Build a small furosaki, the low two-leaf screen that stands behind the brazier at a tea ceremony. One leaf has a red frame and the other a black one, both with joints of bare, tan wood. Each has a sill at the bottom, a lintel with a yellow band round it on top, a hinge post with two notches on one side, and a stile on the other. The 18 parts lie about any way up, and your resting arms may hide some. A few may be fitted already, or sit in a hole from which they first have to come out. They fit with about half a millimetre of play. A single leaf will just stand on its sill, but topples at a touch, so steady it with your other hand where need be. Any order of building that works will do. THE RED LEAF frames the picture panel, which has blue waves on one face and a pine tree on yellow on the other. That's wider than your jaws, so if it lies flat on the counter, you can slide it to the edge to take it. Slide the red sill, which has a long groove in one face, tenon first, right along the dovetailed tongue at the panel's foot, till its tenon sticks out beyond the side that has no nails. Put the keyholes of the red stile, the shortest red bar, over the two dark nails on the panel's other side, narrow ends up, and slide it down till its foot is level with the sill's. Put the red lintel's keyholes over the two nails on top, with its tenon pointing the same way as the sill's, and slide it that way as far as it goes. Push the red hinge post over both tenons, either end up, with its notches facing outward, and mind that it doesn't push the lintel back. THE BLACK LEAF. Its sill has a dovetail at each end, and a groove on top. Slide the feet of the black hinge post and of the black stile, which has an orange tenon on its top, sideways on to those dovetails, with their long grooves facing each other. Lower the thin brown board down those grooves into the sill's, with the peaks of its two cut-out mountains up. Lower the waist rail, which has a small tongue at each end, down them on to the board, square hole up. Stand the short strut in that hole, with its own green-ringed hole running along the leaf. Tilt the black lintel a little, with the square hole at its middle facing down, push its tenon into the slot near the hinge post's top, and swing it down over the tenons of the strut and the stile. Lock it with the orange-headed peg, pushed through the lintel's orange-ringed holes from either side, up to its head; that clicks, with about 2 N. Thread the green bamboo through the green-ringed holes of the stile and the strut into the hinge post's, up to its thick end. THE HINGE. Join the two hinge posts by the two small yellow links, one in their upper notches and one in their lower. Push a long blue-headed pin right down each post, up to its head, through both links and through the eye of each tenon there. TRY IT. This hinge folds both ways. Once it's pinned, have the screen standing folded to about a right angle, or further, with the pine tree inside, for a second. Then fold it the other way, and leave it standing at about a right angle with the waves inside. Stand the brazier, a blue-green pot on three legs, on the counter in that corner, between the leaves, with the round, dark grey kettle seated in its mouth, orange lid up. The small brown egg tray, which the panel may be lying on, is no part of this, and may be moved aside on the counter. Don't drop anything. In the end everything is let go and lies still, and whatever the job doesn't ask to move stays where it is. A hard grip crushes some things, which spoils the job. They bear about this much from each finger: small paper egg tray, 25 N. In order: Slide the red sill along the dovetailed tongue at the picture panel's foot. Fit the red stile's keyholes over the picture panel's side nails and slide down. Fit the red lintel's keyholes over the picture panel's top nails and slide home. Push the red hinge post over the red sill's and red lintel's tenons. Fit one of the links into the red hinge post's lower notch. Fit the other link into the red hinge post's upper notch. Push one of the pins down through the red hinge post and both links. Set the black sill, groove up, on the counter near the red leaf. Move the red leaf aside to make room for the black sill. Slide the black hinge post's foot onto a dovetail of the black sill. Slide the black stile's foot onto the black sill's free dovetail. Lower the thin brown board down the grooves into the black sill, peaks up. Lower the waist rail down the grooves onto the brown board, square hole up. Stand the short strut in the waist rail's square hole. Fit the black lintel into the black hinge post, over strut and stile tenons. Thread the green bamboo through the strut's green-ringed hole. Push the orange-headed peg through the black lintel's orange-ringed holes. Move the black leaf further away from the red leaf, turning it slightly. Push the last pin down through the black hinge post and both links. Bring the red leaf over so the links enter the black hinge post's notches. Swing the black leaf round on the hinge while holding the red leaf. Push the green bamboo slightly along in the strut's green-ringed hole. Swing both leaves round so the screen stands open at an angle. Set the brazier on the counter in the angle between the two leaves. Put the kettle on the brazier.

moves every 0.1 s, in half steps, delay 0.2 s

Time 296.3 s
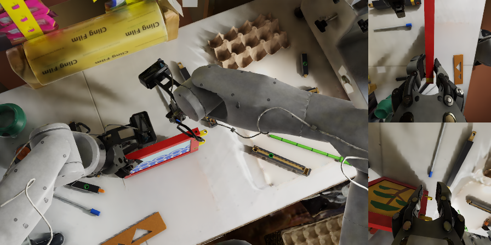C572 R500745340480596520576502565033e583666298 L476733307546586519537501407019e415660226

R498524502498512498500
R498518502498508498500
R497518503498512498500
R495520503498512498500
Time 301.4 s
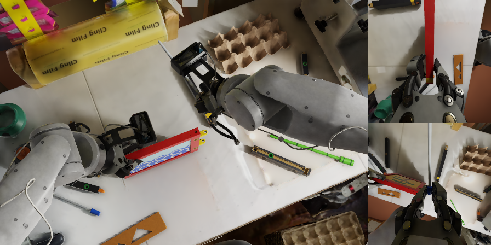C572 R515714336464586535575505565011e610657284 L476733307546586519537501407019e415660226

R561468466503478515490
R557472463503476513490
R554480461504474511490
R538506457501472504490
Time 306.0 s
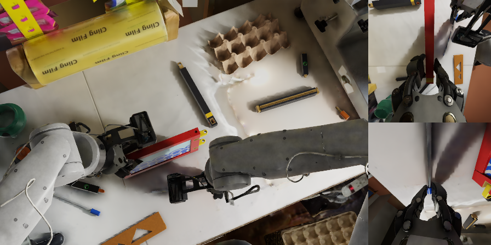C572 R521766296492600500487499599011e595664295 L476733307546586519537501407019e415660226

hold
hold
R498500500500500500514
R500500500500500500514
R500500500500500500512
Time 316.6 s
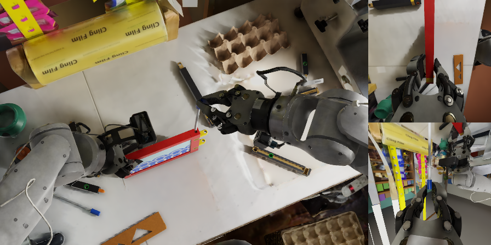C572 R511679320420549534461500408011e632658264 L476733307546586519537501407019e415660226

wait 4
R500506500500498498490
R500510500
R502514502498498498490
R500514500
R502512500
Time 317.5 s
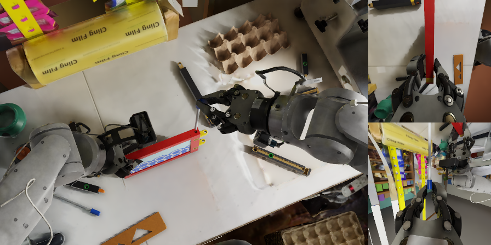C572 R511680320420550533462500407011e632657264 L476733307546586519537501407019e415660226

R500506500
hold
hold
hold
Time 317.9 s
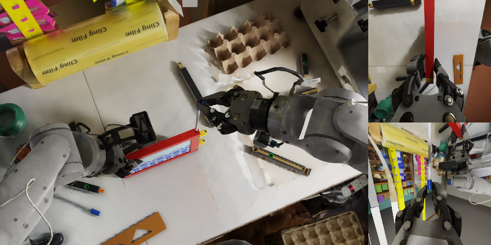C572 R511682320420550532463500407011e632658265 L476733307546586519537501407019e415660226

hold
R500502498500498498490
R498504498
R500508500
R500512500
R500516498
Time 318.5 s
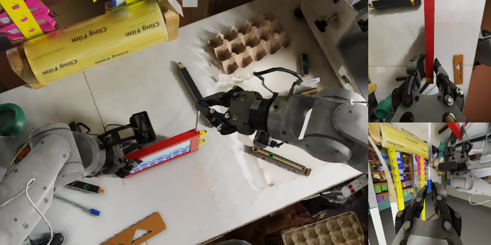C572 R511683320420551532463501407011e631658265 L476733307546586519537501407019e415660226

R500516498
R500512500
R500512500
R500514500
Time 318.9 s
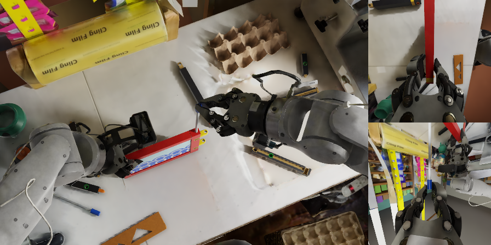C572 R510685320420551532464501407011e632658265 L476733307547586519537501407019e415660226

R502512500
R502506500
hold
hold
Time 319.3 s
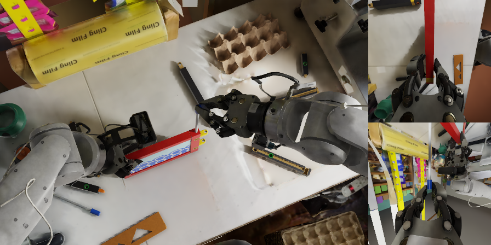C572 R510687320420551532464501407011e632659265 L476733307547586519537501407019e415660226

hold
R500512500
R500520500
R502522500
R502512500
R500510500
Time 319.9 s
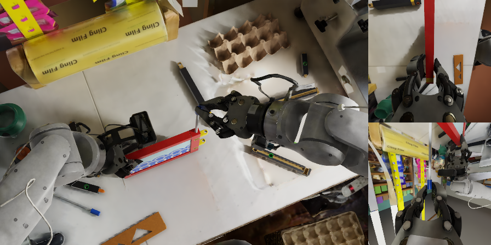C572 R511689320420551532464501407011e632660266 L476733307547586519537501407019e415660226

R500512500
R500514500
R500514500500498500490
R500514500
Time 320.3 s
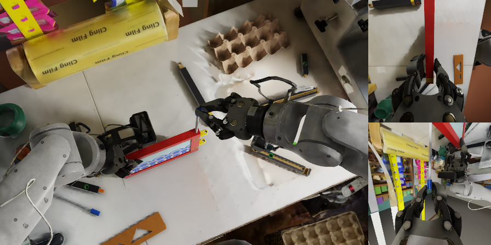C572 R511692320420551532464501407011e632661266 L476733307547586519537501407019e415660226

R502510500
hold
hold
hold
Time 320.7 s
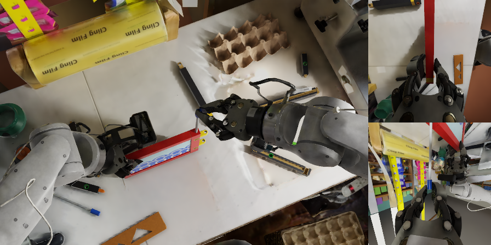C572 R511694320420551531464501407011e633662267 L476733307547586519537501407019e415660226

hold
R500514500
R500528500
R500536500
R500536498
R500538498
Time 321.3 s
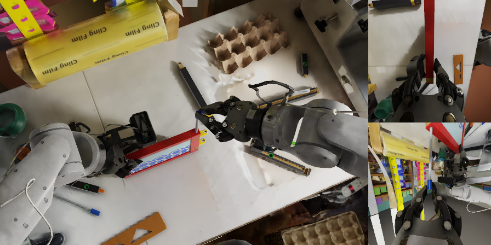C572 R511697321420551531465501406011e633663267 L476733307547586519537501407019e415660226

R500538498
R500538500
R500538500
R500534500500502498490
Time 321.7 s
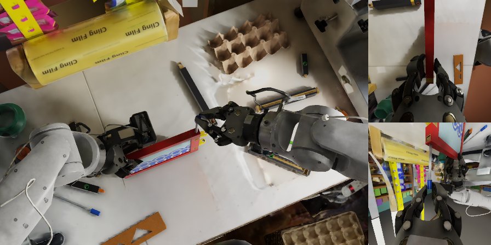C572 R511705320420551531465501406011e633664268 L476733307547586519537501407019e415660226

R500528498e493490503
R500524498e492486500
R500514500
R500510500
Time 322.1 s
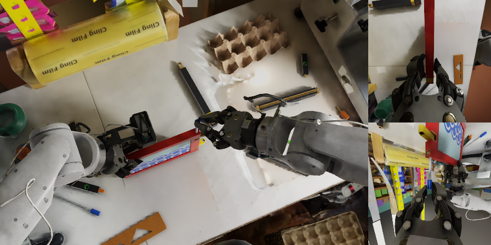C572 R511711320420551532464501407011e632665269 L476733307547586519537501407019e415660226

R500512500
R500516500
R500516500e492484500
R500514500e490480498
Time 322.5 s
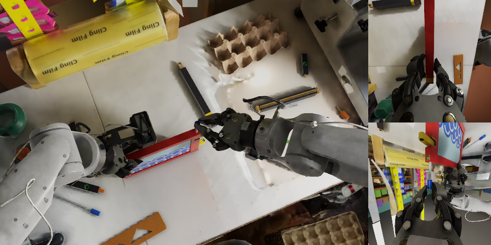C572 R511713320420551532464502407011e632663270 L476733307547586519537501407019e415660226

R500508500
hold
hold
hold
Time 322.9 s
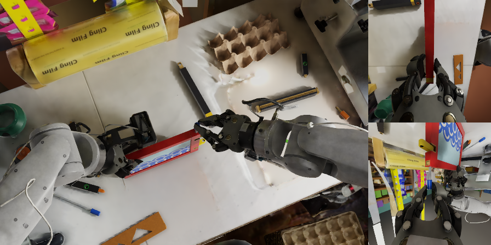C572 R511715320420551532464502407011e630662270 L476733307547586519537501407019e415660226

hold
R502512500
R502522500
R502524500
R500516500e490484500
R500512500e488480499
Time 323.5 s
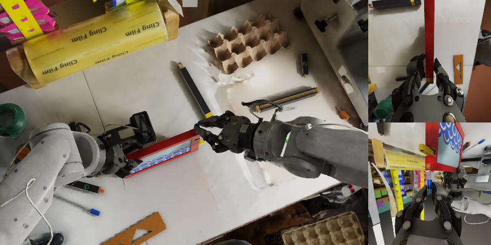C572 R511718320420551532464502407011e630661270 L476733307547586519537501407019e415660226

R502514500
R502514500
R502516500500498500490
R502516500e485482501
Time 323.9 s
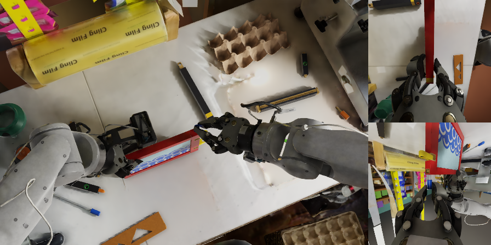C572 R511720320420551532464502407011e628659271 L476733307547586519537501407019e415660226

R502512500e482474498
R502506500
hold
hold
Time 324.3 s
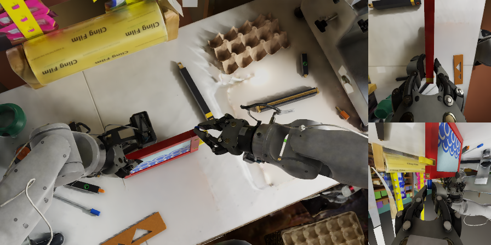C572 R511722320420551531465502406011e627657271 L476733307547586519537501407019e415660226

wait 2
R500500500
R500500500500500500514
R500500500500500500510e494490499
R500500500500500500507e494490499
R498496500
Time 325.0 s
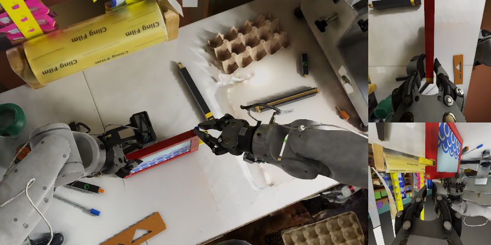C572 R511723320420551531465502406016e626656271 L476733307547586519537501407019e415660226

hold
hold
hold
hold
hold
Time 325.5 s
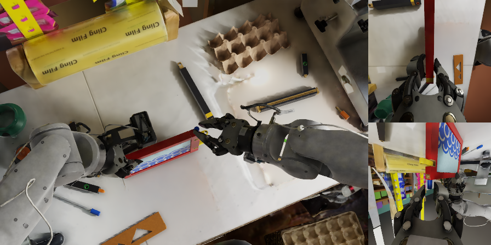C572 R511723320420551531465502406020e626656270 L476733307547586519537501407019e415660226

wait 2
R523486491
R547470482
R551470491496512501520
R546476506493522503520e526494446
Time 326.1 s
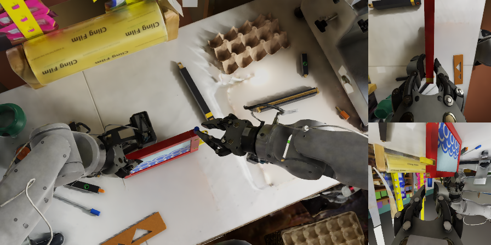C572 R514721319420552531465502406020e628656268 L476733307547586519537501407019e415660226

R540488515489530504512e511486461
R538496523487534501500
R535500520486534499500
R534500522486534499500
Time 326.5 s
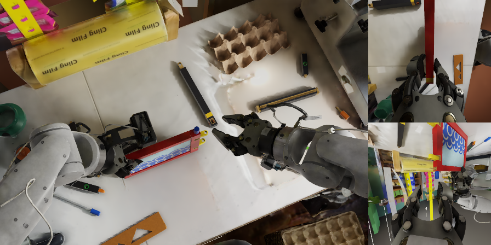C572 R523718321426553541449495414039e634656258 L476733307547586519537501407019e415660226

R531504519485534501500
R529506519485534501500
R527512516485532501500
R525518518485532501500
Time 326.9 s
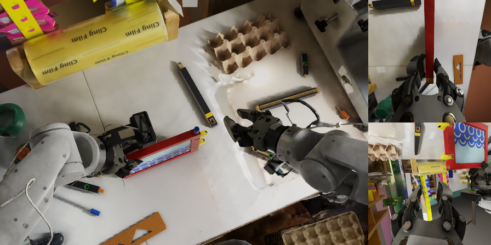C572 R531718326438558553428486432039e634655256 L476733307547586519537501407019e415660226

R523524515485534501500
R523526515485534501500
R523528515484532500500
R523528517484532500500
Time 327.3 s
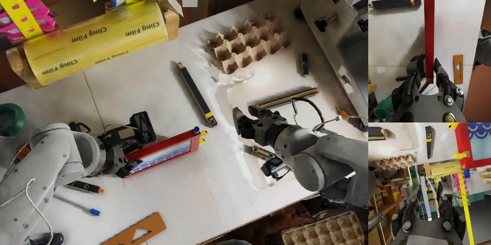C572 R537722330453563561413479455039e633655259 L476733307547586519537501407019e415660226

R525528518485534503500
R525528516485534503500e472482523
R523528515484534500500e461468520
R526526520486534497500
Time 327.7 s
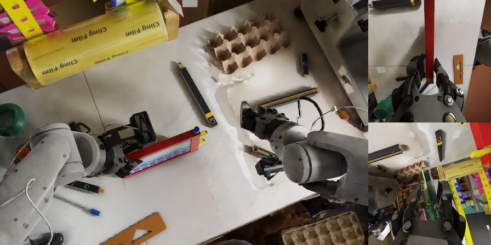C572 R542727334467570563406473481039e630656265 L476733307547586519537501407019e415660226

R526528520486534499500
R527530518484534500500e453466516
R527528518484534500500e440452511
R532526521487534495500
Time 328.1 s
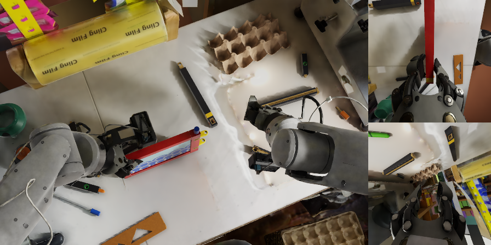C572 R548732338483577561405471509039e624652269 L476733307547586519537501407019e415660226

R531528519486534497500
R527528518484534499500e443472516
R527526518484534500500e436470513
R530526521486534497500
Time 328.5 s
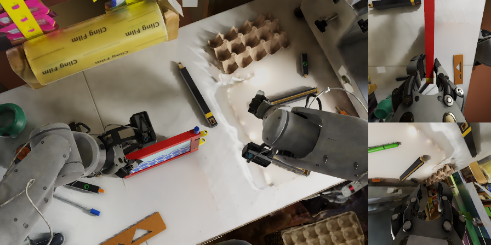C572 R553738341498584554411474537039e614646272 L476733307547586519537501407019e415660226

R529530519486534497500
R527532518484534499500
R527532518484534499500e442496522
R529532519486534499500e438496521
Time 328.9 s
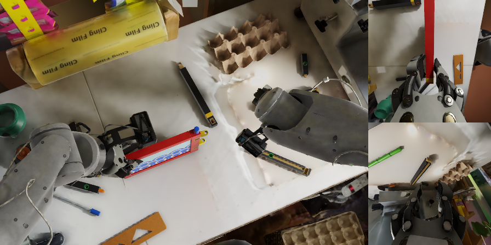C572 R559743345510589544423479561039e603643276 L476733307547586519537501407019e415660226

R529530519486534499500
R529532517484536499500
R525530516486532499500
R522526513488526499500
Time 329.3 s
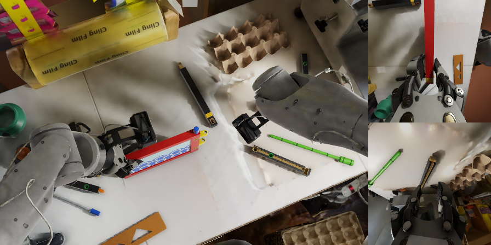C572 R564749348518594530442486580039e593643281 L476733307547586519537501407019e415660226

R518522510490522498500e460512516
R513514507494512499500e466502507
R509510504497508497500
R511512505494510499500
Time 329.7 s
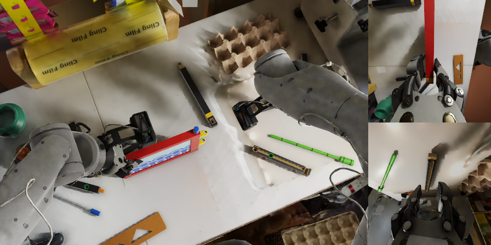C572 R567753351522596519457492590039e587646285 L476733307547586519537501407019e415660226

R511514505494510499500
R511514505496512499500
R510512502494512499500
R510512502494512501500
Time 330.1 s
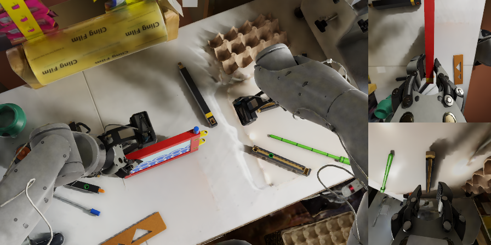C572 R569755352524596514464495593039e583648287 L476733307547586519537501407019e415660226

R507508504496506499500
R506504501e485500501
R502504498e486498499
hold
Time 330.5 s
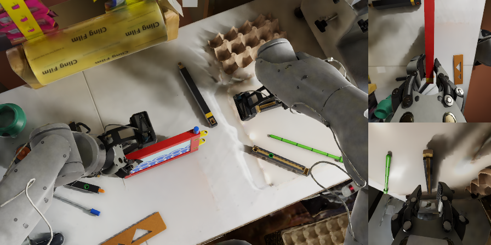C572 R570756353524597510470498595039e581650288 L476733307547586519537501407019e415660226

hold
hold
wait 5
R504514501
R508528502
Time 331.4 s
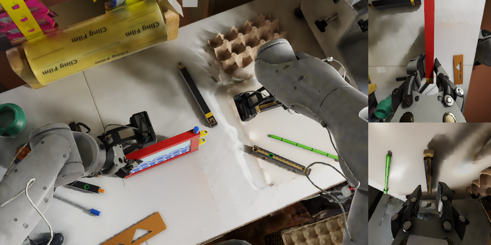C572 R570757353525596509470498595039e580650289 L476733307547586519537501407019e415660226

R508530500
R506524501
R503514503
R503512503
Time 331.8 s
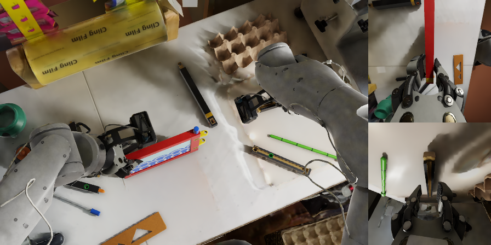C572 R572761353525596509470499595039e580652290 L476733307547586519537501407019e415660226

R503512503
R502512500
R502512502e487502501
R502512502e485502501
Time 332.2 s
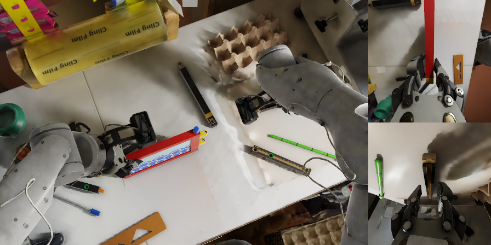C572 R573764353525596509470499595039e580654291 L476733307547586519537501407019e415660226

R505510503
R502504502500500500468
R500500502500500500468
R500500502502500500479
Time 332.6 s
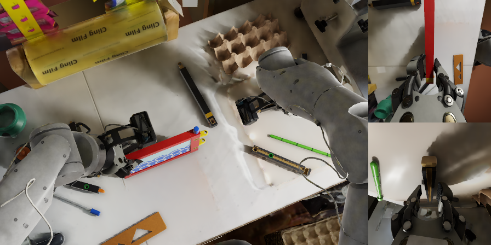C572 R573766353525596509470499595033e578654292 L476733307547586519537501407019e415660226

R500500500502500500488
R500500500500500500488
R500500500500502500488
hold
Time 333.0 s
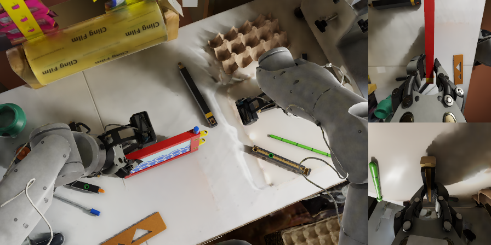C572 R573766353525596510470498595019e578654292 L476733307547586519537501407019e415660226

hold
hold
hold
L500500500500500500516
L500500500500500500516
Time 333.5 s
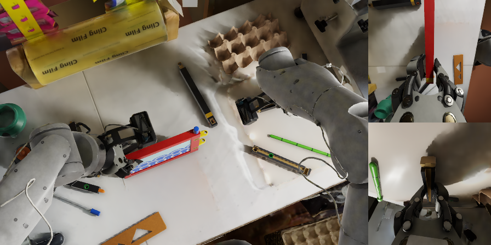C572 R573766353525596510470498595019e578654292 L476733307547586519537501407019e415660226

L500500500500500500513
hold
hold
hold
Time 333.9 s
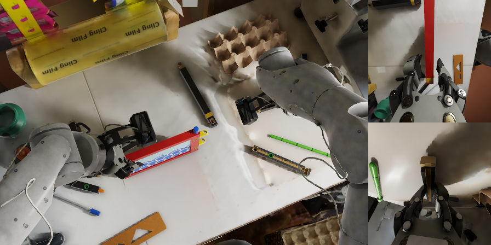C572 R573766353525596510470498596019e578654292 L476733307547586519537501407034e415660226

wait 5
L509500504
L519500506
L523500507
L519502506
L517502506
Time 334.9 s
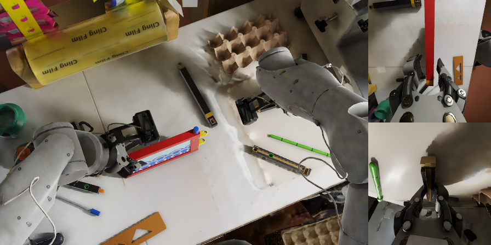C572 R573766353525596510470498596019e578654292 L478732308546586520537501407034e416659227

L515500505
L515500505
L513500505
L513502505
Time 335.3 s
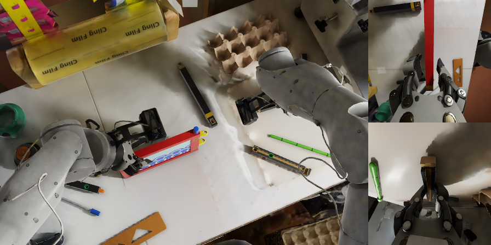C572 R573766353525596510470498596019e578654292 L481733309546586520537501407034e418659229

L511500505
L510500502
L510500502
L509500504
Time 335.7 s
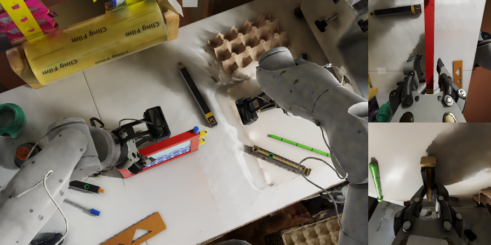C572 R573766353525596510470498596019e578654292 L483733310546586519537501407034e419659230

L509500504
L509502504
L512502503
L512500503
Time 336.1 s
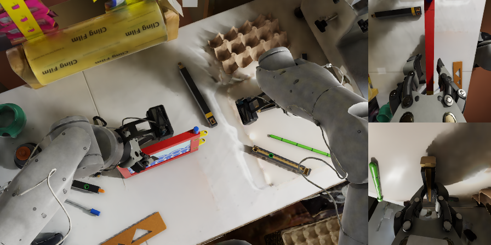C572 R573766353525596510470498596019e578654292 L485733310546586520537501407034e420659231

L511500505
L509500504
L510502502
L506500501
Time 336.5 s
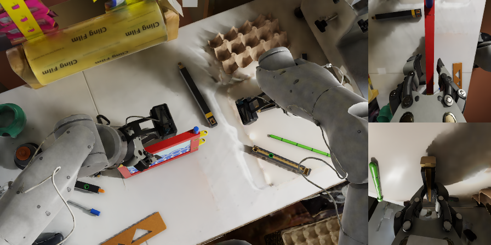C572 R573766353525596510470498596019e578654292 L486733311546586520537501407034e421659232

L504500501
hold
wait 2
L502500500498500500473
L502500500498500500473
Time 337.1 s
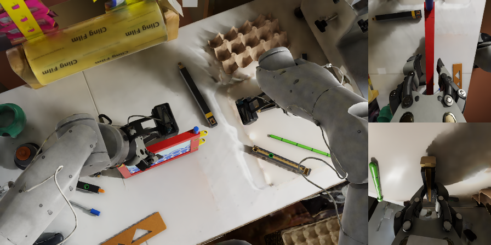C572 R573766353525596510470498596019e578654292 L487733311546586520537501407034e422659233

L502502500500500500484
L500502498500500500489
L500500498500500500489
L500500498500500500489
